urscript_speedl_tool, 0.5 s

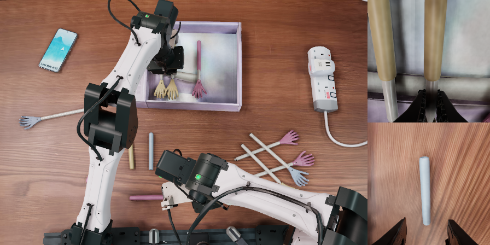R 42 826 79, 2 100 0, -24 1 97, 33. L -39 875 437, 20 98 2, 98 -20 -2, 8. Camera 906, -1 95 30, 100 1 0

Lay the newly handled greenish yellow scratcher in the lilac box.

speedl(in_tool([0.000, 0.000, 0.000, 0.00, 0.00, 0.00]), a=5) # right
rq_move(158) # right
speedl(in_tool([0.000, 0.000, 0.001, 0.00, 0.00, -0.01]), a=5) # left
rq_move(255) # left
